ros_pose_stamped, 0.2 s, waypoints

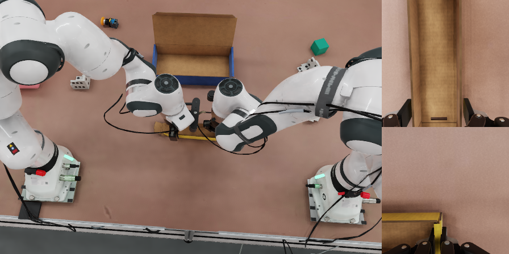R 172 -92 23, 0 -1 -100, -1 -100 1, 10. L 175 75 20, 0 -7 -100, -100 3 0, 68. Camera -302 3 1166, 39 1 -92, 7 -100 2
right_pose: {position: {x: 0.1719, y: -0.0920, z: 0.0234}, orientation: {x: 1.000, y: -0.007, z: -0.002, w: 0.004}}
right_gripper: {position: 0.0098}
left_pose: {position: {x: 0.1754, y: 0.0747, z: 0.0204}, orientation: {x: 0.697, y: -0.717, z: 0.027, w: 0.024}}
left_gripper: {position: 0.0677}

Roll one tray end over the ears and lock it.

right_pose: {position: {x: 0.1721, y: -0.0922, z: 0.0199}, orientation: {x: 1.000, y: -0.006, z: -0.001, w: 0.004}}
right_gripper: {position: 0.0000}
left_pose: {position: {x: 0.1759, y: 0.0811, z: 0.0418}, orientation: {x: 0.697, y: -0.716, z: 0.024, w: 0.022}}
left_gripper: {position: 0.0752}
